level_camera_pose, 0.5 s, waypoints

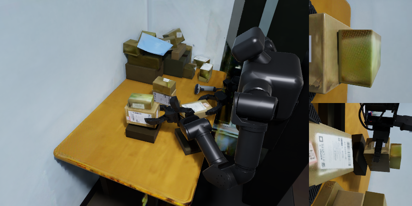R 281 816 995, -90 33 -30, -31 0 95, 97. L -38 772 889, -91 29 29, 30 0 95, 91. Camera 906, 0 61 79, 100 0 0
R570704499410533470469500595097 L490693472409529529530500595091

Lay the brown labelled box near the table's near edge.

R578717506413535465462500593083 L491699473409529529531500595078
